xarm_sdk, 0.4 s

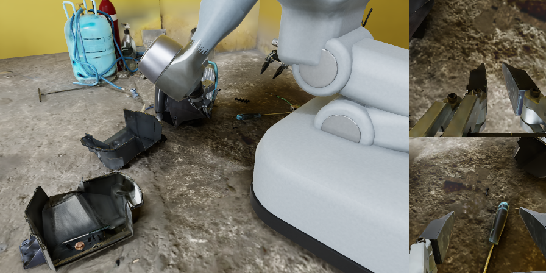R 310 -309 214, 13 72 -68, 98 -18 0, 70. L 347 40 137, 6 -52 -85, -100 -4 -5, 18. Camera -345 839 690, 57 -64 -52, -75 -66 0
right.set_servo_cartesian([309.8, -308.8, 214.4, 179.7, -46.9, 80.1])
right.set_gripper_position(587)
left.set_servo_cartesian([347.2, 39.8, 136.7, -176.9, -31.3, -89.0])
left.set_gripper_position(155)

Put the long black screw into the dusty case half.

right.set_servo_cartesian([309.8, -308.9, 214.3, 179.6, -46.9, 80.0])
left.set_servo_cartesian([362.6, -81.8, 116.2, -179.0, -26.3, -104.6])
left.set_gripper_position(159)
